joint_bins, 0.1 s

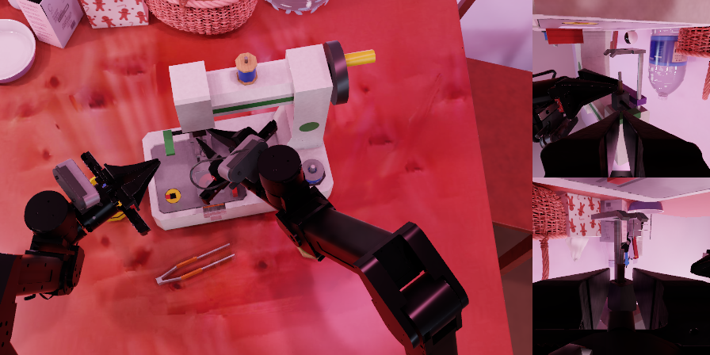R joints 33 116 61 43 -12 -3, 434 42 145, 66 72 -20, -74 67 0, 23. L joints -9 108 32 76 44 0, 389 127 145, 61 -79 -1, 79 61 0, 4. Camera -13 -43 1106, 36 -1 -93, -3 -100 0

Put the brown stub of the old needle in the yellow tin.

129 130 131 128 129 128 70 128 128 128 128 128 128 11
